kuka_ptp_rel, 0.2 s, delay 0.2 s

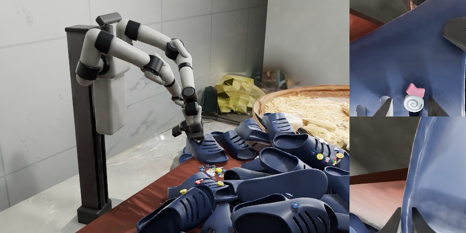R joints -68 -27 -115 -60 -10 48 -83, 371 76 59, 16 -58 -80, 75 59 -29, 7. L joints -74 4 -97 -70 -24 -4 -82, 423 38 84, 4 50 -87, -32 83 46, 25. Camera 934 -1642 844, -33 88 -34, 94 35 0

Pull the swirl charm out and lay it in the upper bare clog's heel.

R: GRIP(0.0)
L: PTP_REL {A1 0.03, A2 -0.08, A3 0.01, A4 0.27, A5 0.00, A6 -0.17, A7 0.08}
L: GRIP(24.4)
